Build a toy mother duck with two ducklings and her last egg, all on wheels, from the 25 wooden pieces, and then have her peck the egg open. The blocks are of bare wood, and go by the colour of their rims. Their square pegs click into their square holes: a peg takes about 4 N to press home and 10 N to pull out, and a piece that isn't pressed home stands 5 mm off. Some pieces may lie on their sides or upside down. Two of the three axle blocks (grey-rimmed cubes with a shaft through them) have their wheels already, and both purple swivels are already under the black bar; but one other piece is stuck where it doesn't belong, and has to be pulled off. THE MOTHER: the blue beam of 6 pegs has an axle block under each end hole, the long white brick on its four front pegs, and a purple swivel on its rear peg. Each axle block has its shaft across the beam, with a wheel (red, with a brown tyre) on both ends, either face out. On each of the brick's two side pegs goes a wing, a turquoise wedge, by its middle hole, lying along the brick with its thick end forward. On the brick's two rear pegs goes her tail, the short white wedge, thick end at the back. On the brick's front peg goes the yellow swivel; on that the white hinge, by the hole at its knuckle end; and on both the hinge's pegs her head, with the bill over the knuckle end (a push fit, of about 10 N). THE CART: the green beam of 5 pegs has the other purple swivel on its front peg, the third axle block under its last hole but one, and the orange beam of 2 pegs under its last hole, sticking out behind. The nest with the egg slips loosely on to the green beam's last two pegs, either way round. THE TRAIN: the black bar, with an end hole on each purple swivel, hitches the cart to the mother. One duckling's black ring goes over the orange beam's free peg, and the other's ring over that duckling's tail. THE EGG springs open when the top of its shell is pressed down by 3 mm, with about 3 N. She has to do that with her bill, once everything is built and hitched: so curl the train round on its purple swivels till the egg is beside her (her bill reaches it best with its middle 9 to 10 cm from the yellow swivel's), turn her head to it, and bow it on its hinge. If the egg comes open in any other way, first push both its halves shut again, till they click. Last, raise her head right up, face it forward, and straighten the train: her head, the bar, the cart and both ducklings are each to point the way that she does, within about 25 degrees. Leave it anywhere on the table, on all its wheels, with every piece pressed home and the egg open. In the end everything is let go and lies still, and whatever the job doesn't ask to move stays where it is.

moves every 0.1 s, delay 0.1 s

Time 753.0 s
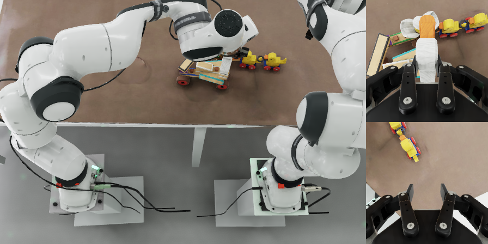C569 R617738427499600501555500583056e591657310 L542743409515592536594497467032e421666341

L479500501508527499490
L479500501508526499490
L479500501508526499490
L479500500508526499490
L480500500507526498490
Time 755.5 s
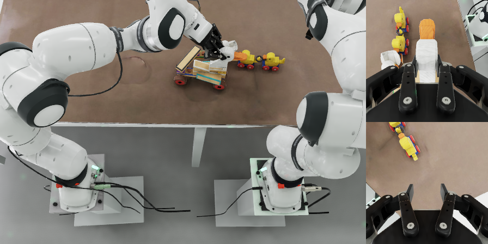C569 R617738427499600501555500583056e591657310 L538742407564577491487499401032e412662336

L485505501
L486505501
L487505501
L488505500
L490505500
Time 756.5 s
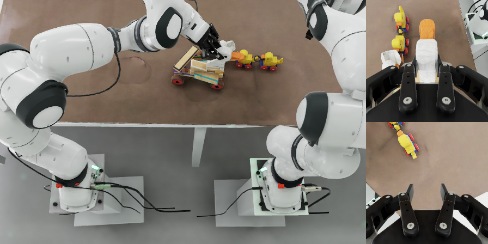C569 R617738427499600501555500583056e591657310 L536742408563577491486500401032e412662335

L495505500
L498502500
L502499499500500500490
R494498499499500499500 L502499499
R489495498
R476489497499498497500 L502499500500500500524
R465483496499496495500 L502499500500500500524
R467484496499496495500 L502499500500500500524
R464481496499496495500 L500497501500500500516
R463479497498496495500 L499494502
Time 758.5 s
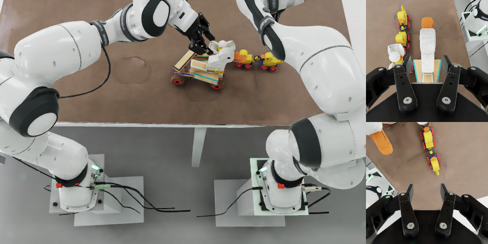C569 R576725418519598497540495592056e585659303 L526733410562577490485499401057e407660328

R449496504496494495500 L452493503501499502500
R448499505495494496500 L448497503502499503500
R447501506495494496500 L446499503502499503500
R459501508496496498500 L459499501502499503500
R459502508496496498500 L459500501502499503500
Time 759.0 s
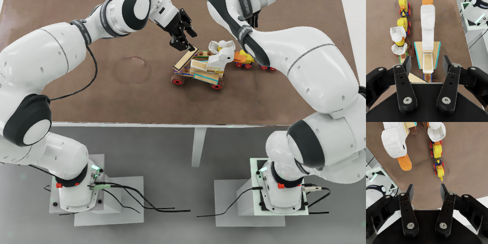C569 R559723415528596497533494594056e584658306 L510732412560579490485498401057e403659322

R457503507495496498500 L457500502502499503500
R451504505495495497500 L450502503502499504500
R458504506495496498500 L458501503502499504500
R456506506495495498500 L456501503503499504500
R456508506495495498500 L453502503503499505500
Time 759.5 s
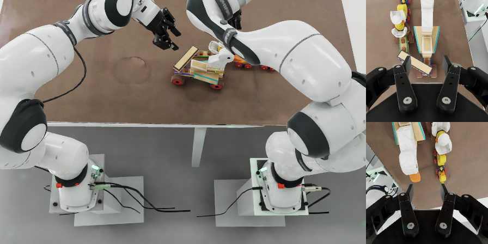C569 R547724413535594496528493596056e584658314 L496732414559580490486498401057e401659317

R451511504495495498500 L447504504503500506500
R458509505495496500500 L455503503503500506500
R458514504495496500500 L453503503503500507500
R458517505495496499500 L451504503503500507500
R454521504495496499500 L446505504503500508500
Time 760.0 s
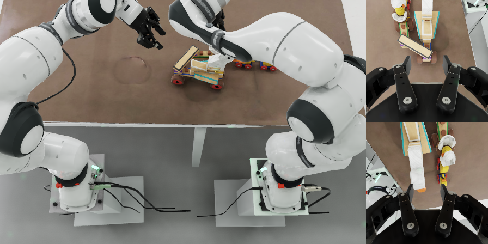C569 R535728412540592497522494597056e583658324 L483733415557581490486498401057e398659313

R460518504494497500500 L455503503503499507500
R459522503494497500500 L453503503503499507500
R460524504494497500500 L451503503503500507500
R456529503494496499500 L445504503503500507500
R462524503494497500500 L454503503503500506500
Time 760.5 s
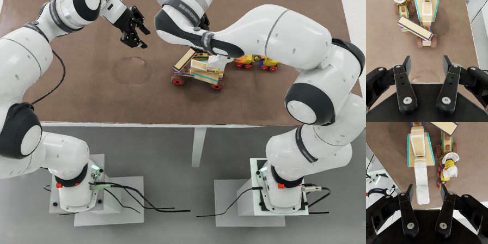C569 R524735411545589498517494598056e582661336 L468735417554584491486498401057e397659310

R462526502494498500500 L453504503503500507500
R463527502494498500500 L452504502503500507500
R461530502494498500500 L446505503503500508500
R467525501494498501500 L455503502503499507500
R472525501494499501500 L453503502502499507500
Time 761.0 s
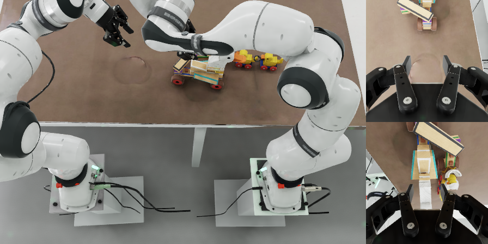C569 R513744410549587499512495599056e578665347 L453737419551586492486499401057e396659309

R478525503494499501500 L452503502502500507500
R481525503495499501500 L448504502502500508500
R483521503495500501500 L455503502502500507500
R486518503496500501500 L458502502502500507500
R488514504496501502500 L463502501502500506500
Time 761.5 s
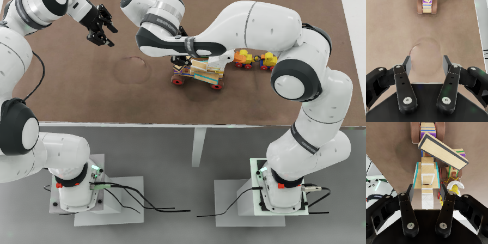C569 R509751409551586498510497599056e575669353 L439738421548587492486499401057e395659308

R491512504496501502500 L465501501502500506500
R492511505496501502500 L468501501502500506500
R492511504497501503500 L471501501502500506500
R491511504497501503500 L475500500502500506500
R491510504497501503500 L480500500502500506500
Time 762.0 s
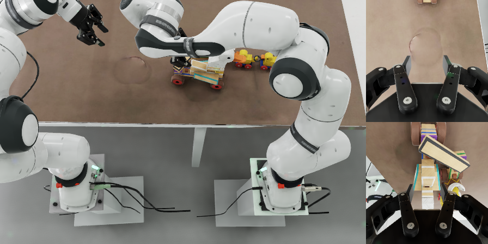C569 R509752409551586497510497599056e574670354 L431739422547588493486499401057e395659308

R491510504497501503500 L481500499501500506500
R491510504497501503500 L481500499501500506500
R491510504497501503500 L479499500501500505500
R491510504497501503500 L478499501502500505500
R492507503497500502500 L480499501502500505500
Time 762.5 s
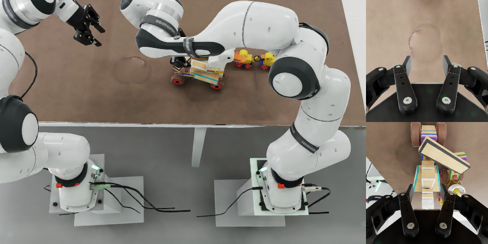C569 R508754409551586496510498599056e574670355 L428739422546589493486499401057e395659308

R494503503 L483499500501500505500
R496500501 L486499499501500505500
R498497500 L487499499501500505500
R500496498 L487499500501500505500
R501496497 L487499500501500505500
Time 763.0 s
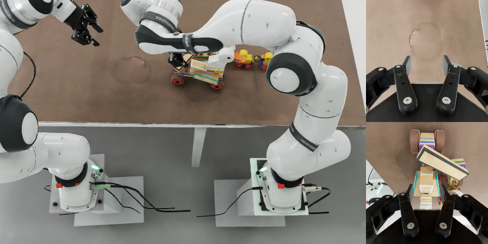C569 R506756410549587494511501599056e573672358 L426740422546589493486499401057e394659308

R503497497 L490498500501500504500
R504497498 L494497500501499503500
R505498499 L497497500
R505498500 L499498501
R504498500
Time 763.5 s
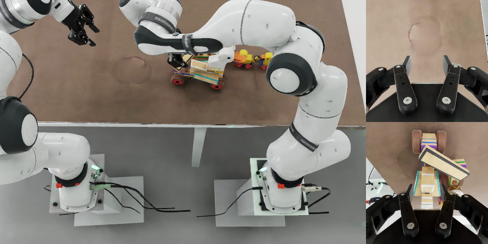C569 R506755410549587494511501599056e573672358 L423739422542591494486500401057e394660307

R503498500
R502499500
R502499500
R502499500
R502499500
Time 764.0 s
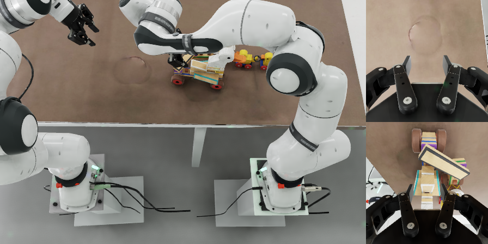C569 R506755410549587494511501599056e573672358 L423739422542591494487500401057e394660307

R502499500
hold
R502501500
R502501500
R502502500
R502501500
hold
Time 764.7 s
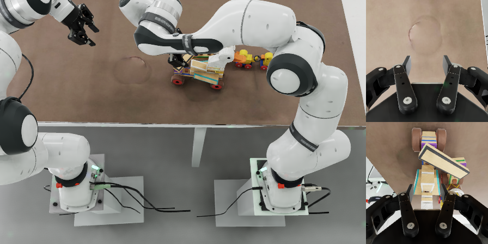C569 R506755410550587494510501599056e573672357 L423739422542591494487500401057e394660307

hold
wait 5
R500503500500501501500
R502505501
R506511501500503501500
R509515500500503501500
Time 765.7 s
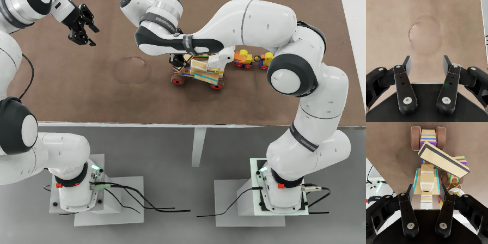C569 R507755410550586495510500599056e574672357 L423739422542591494487500401057e394660307

R508514499500503501500
R507514497
R505511496
R504510495
R503509495
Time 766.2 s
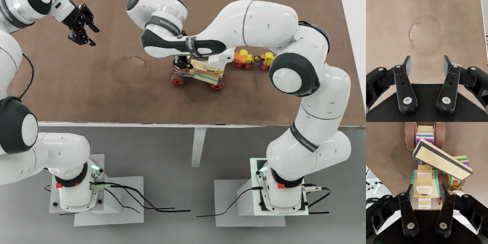C569 R511760411550586494511500599056e575671357 L423739423542591494487500401057e394660308

R502508495
R501508495500503502500
R501508495500503502500
R499506495500503502500
R498504495500503502500
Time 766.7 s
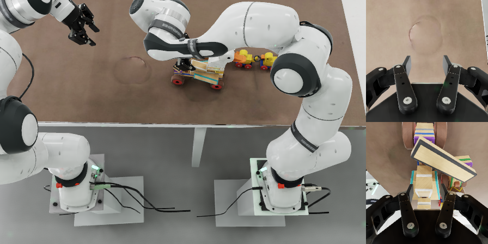C569 R513763411551586495511500599056e576671356 L423739423542591494487500401057e394660308

R497502495500503502500
R496500495500503502500
R496500495500503502500
R495500495499503502500
R496501495499503502500
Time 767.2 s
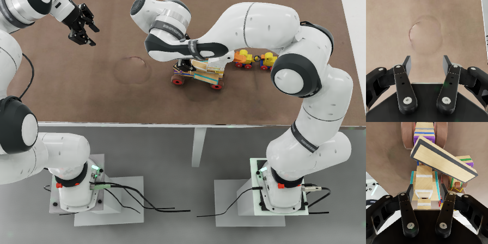C569 R513764410550586495511500599056e576670356 L423739423542591494487500401057e394660308

R497501497
R498501499500501501460
R499500499500500500460
R500500499500500500460
R500500499500500500460
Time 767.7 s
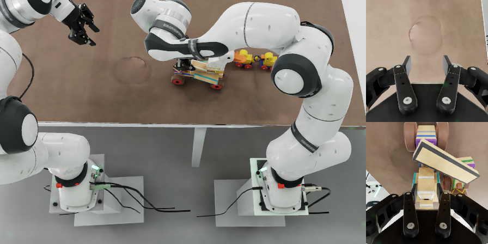C569 R512764410549587493513500599037e577670356 L423739423542591494487500401057e394660308

R500500500500500499468
R500500500500500499468
R500500500500500499468
hold
hold
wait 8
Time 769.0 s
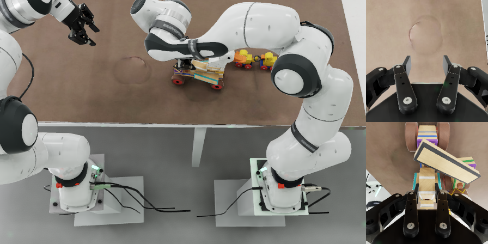C569 R512764409549587493514500599032e576670356 L423739423542591494487500401057e394660308

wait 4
R499500502
R499500502
R499500502
R498500501500502501490 L497498499
R498500501500504502490 L494495499
R496500499500509502490 L485489498
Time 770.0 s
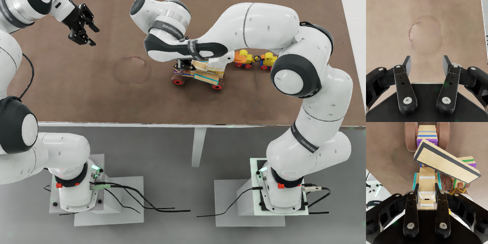C569 R513764409550587493514500599032e576670356 L423739423542591494487500401057e394660308

R495500497500514502490 L476483497
R492501494499520502490 L466476495
R488501490498525502490 L459470492
R488501491497521502490 L467475492
R486501490497522502490 L466473491
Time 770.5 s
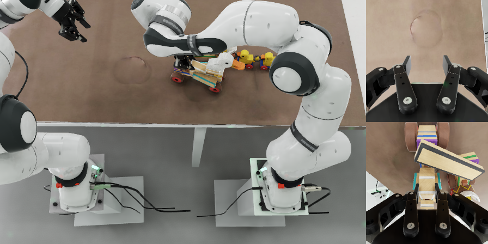C569 R512763409548587487531497595032e576671358 L415734424541591495489500401057e394660308

R484501490497524502490 L465473489500503499500
R486501490497520502490 L471477489500503499500
R484501490497522502490 L471477490500503499500
R482501490497525503490 L472478490
R479501490498528503490 L476480490499503499500
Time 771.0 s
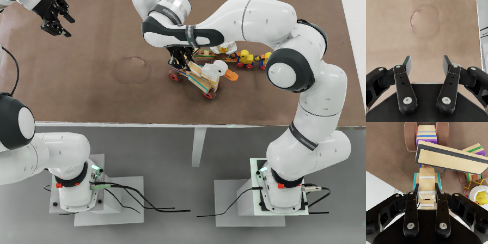C569 R509764407543587475554497584032e575674361 L404726423541591496489500401057e393660307

R478501490498530503490 L479483491499503499500
R476501492498531503490 L486489492499503498500
R474501493498531503490 L491493493499503498500
R473501495498531503490 L495496494499503499500
R471501497499531504490 L496497494499503499500
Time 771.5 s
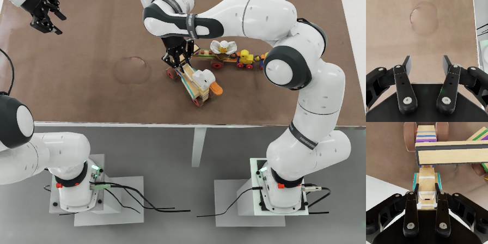C569 R504763404532587462580497560032e575676363 L399722422541591496489501401057e392660307

R470501499499531504490 L496497494499503499500
R469501500499531504490 L496497494499503499500
R468501501499531504490 L496498495
R467501503499532505490 L496498497
R467501504500532505490 L498500499
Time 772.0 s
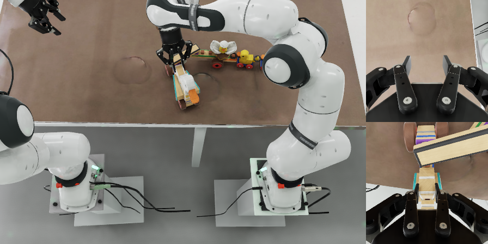C569 R497763404517587453596496528032e575676365 L399722421541591494487500401057e392660307

R468502506500532505490
R470501507500532505490
R471501507500532504490
R473501508500532504490
R475501509501532504490
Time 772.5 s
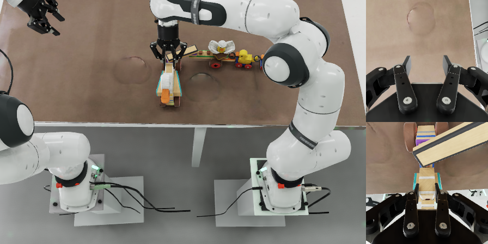C569 R488763407499587450600496492032e576677365 L398722421542591494486500401057e392660307

R476501511502532504490
R478501513502533504490
R480501514503533503490
R481501516503533503490
R483501517503533503490
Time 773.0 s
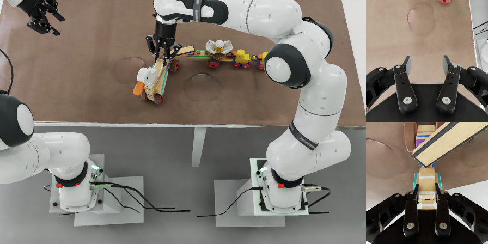C569 R479763411481587454590497457032e577675364 L398722421542591494486500401057e392660308

R484501519503533503490
R486501521503533502490
R488501523503533502490
R489501524503533502490
R490501525503533502490
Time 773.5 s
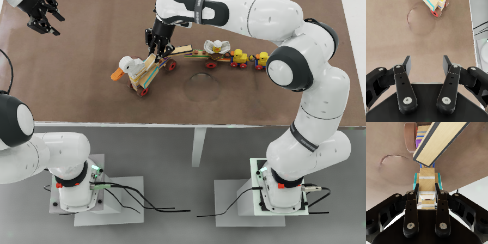C569 R472763416466587464568497427032e578673361 L398722421542591494486500401057e392660308

R492501527504533502490
R494501528504533502490
R496501529504534501490
R498501529504533501490
R502501524503525501490
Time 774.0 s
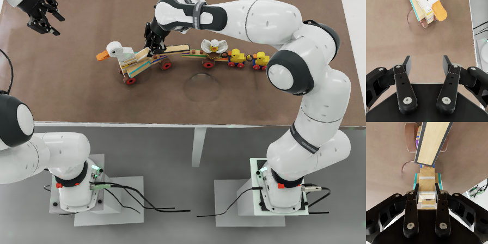C569 R466763424455587479537497407032e577671358 L398722421542591494486500401057e392660308

R505501523503523502490
R507501522503521502490
R508501523503521501490
R510501520503518501490
R510501520504517501490
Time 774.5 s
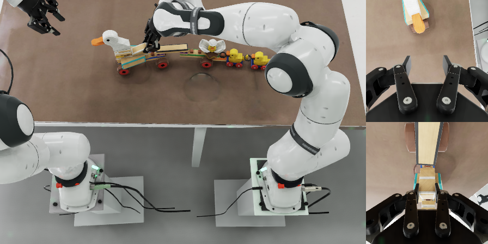C569 R463763429452587490515497401032e576670356 L398722421542591494486500401057e392660308

R511501520504516501490
R512501520504516501490
R513501519504515500490
R514501518504513500490
R515501515504510500490
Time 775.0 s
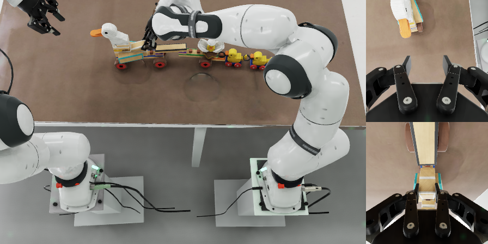C569 R462763432450587497500496400032e575670355 L398722421541591494486500401057e392660308

R515501513504507500490
R515501512504506500490
R515501512504505499490
R515501512504505499490
R516501512504505499490
R516501512504505499490
R516501512504505500490
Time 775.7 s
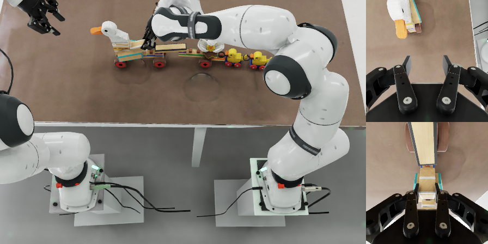C569 R462763433450587498497496400032e575670355 L398722421541591494486500401057e392660308

R515501510504504499490
R513501508504503499490
R511501506503503499490
R509501505502502500490
R508501505
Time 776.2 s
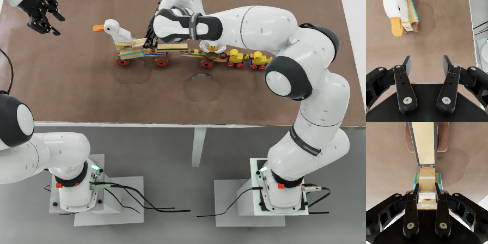C569 R464763434450587502494498400032e575669354 L398722421541591494486500401057e392660308

R507501505
R507501505
R507501505
R503500502501501500490
R498500499500500500490
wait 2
R499500500500500500524
R499500500500500500524
R499500500500500500524
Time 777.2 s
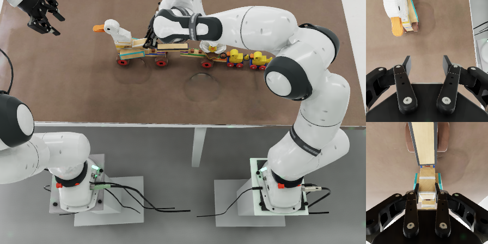C569 R464763434450587502494499400034e575669354 L398722421541591494486500401057e392660308

R499500500500500500519
R499499500500500500508
R499499500
R499499501
R499499501
hold
R499499501
R499498501
R499498501
R501495501
R503491500
R509482500
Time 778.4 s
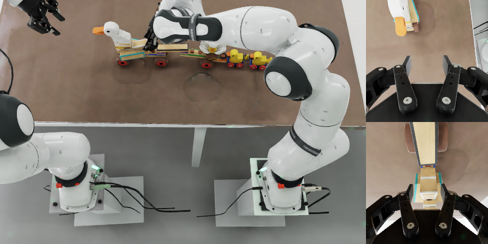C569 R463763434451587502494499400056e575669353 L398722421541591494486500401057e392660308

R515473499
R527464497
R537459495499502499500
R546464492499504499500
R552472489498506500500
